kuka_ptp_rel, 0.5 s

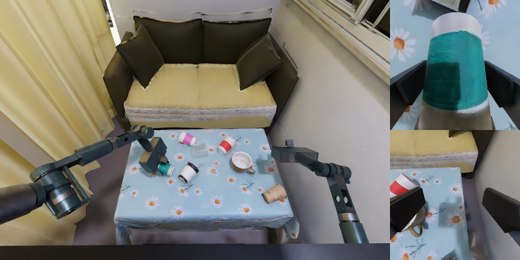R joints -99 78 100 -102 21 46 -8, 608 -416 178, 75 0 -66, -2 -100 -2, 80. L joints -126 -96 141 -35 -46 62 81, 575 156 49, -9 -29 -95, -95 31 0, 67. Torso joints 18. Base. Camera 107 1 908, 64 -1 -77, -1 -100 1

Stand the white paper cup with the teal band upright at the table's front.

L: PTP_REL {A1 1.89, A2 6.12, A3 2.20, A4 -18.71, A5 0.81, A6 9.15, A7 -9.74}
L: GRIP(64.9)
